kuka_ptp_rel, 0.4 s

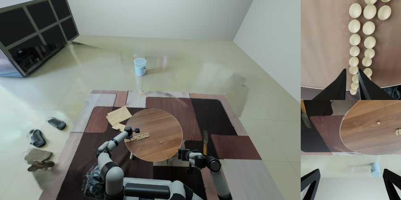R joints 49 77 111 -141 19 -68 -90, 278 -256 335, 57 -2 -82, 1 100 -2, 89. L joints -44 30 -53 -75 -14 50 -63, 510 210 23, 0 -1 -100, -93 -38 1, 16. Camera -82 5 1218, 69 1 -72, 6 -100 4

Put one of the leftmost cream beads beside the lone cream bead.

R: GRIP(89.0)
L: PTP_REL {A1 0.59, A2 -0.40, A3 0.19, A4 0.62, A5 -0.28, A6 -0.37, A7 0.42}
L: GRIP(17.2)
